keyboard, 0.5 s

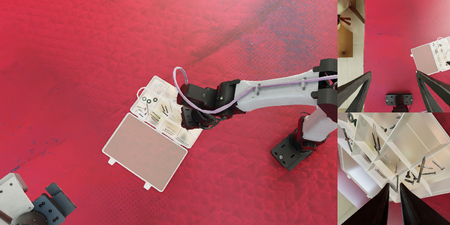R 58 876 223, -37 92 -8, 91 38 17, 20. L -273 625 -20, -26 90 35, 78 -2 63, 90. Camera 923, 0 96 29, 100 0 0

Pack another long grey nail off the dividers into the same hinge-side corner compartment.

R> d1 x1
